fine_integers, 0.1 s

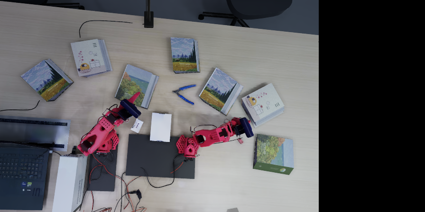R 113 -470 30, 32 -81 -49, -39 -58 72, 11. L 150 69 114, 52 -40 -75, -65 39 -66, 69. Camera -3 -5 945, 17 -4 -98, 6 -100 5
11349,-46976,3017,21195,-2496,5932,1139,14994,6936,11367,-12978,23698,-9326,6879

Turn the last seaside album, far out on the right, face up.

12187,-47400,4317,22188,-6441,7050,0,15008,6932,11383,-12979,23691,-9334,6896
